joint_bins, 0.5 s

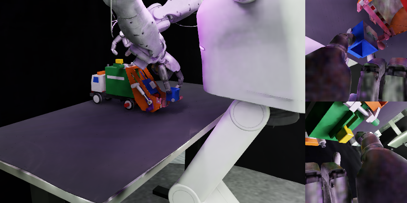R joints 109 -29 -29 82 -55 -2 -13, 552 -6 222, -2 51 -86, -100 -3 1, 44, tips -43 -68 202, -39 -120 200, -18 -75 99, 1 -78 91, 19 -87 80. L joints 105 -36 -39 107 -130 -11 19, 298 8 101, 3 -12 -99, 4 -99 12, 35, tips -45 74 198, -44 120 199, -17 75 101, 3 76 93, 21 82 84. Camera -227 922 338, 54 -80 -26, -83 -56 0

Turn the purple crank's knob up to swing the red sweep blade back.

126 131 128 126 128 126 128 128 128 128 128 128 128 128 128 128 128 128 128 128 128 128 128 128 128 128 128 128 128 128 0 128 128 128 128 128 128 128 128 128 128 128 128 128 128 128
